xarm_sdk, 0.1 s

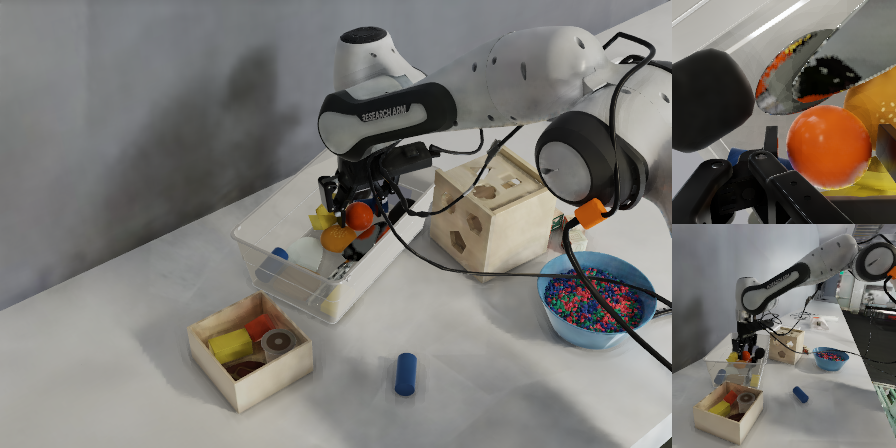R 709 13 36, 0 0 -100, 22 98 0, 63. Camera -175 748 993, 60 -47 -65, -61 -79 0
arm.set_servo_cartesian([708.5, 13.1, 35.9, 179.8, 0.2, 167.2])
arm.set_gripper_position(614)

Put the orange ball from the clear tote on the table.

arm.set_servo_cartesian([708.6, 13.1, 35.9, 179.8, 0.2, 167.2])
arm.set_gripper_position(569)
